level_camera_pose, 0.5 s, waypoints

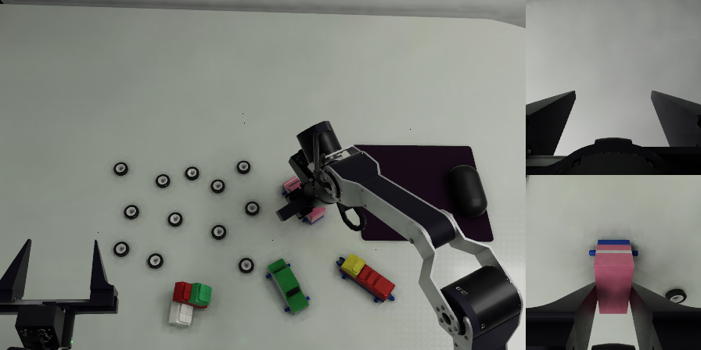R 87 857 394, -20 94 29, -82 0 -57, 31. L -279 671 229, -3 -4 100, -99 -13 -4, 88. Camera 885, 1 89 46, 100 -1 0
R522714349480594529418500443031 L430668307497496600401487496088

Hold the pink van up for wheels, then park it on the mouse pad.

R522707348480594528417500444017
